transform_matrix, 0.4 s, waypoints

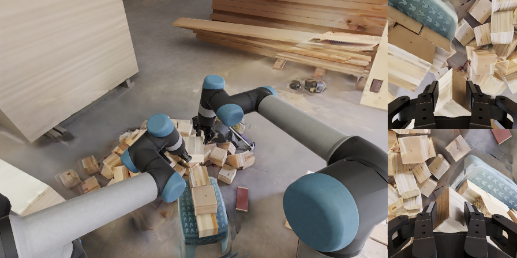R 534 -9 558, -1 14 -99, -76 -64 -8, 36. L 456 77 538, 29 -21 -94, 75 66 8, 36. Camera -71 42 1226, 71 -2 -71, -5 -100 -2
right matrix: 0.649 -0.760 -0.010 0.534 -0.752 -0.645 0.136 -0.009 -0.110 -0.081 -0.991 0.558; gripper: 0.036
left matrix: -0.596 0.750 0.286 0.456 0.726 0.656 -0.206 0.077 -0.342 0.085 -0.936 0.538; gripper: 0.036

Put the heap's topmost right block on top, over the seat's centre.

right matrix: 0.767 -0.641 -0.002 0.434 -0.635 -0.760 0.139 -0.015 -0.090 -0.105 -0.990 0.564
left matrix: -0.682 0.636 0.361 0.350 0.621 0.765 -0.173 0.048 -0.386 0.106 -0.916 0.547
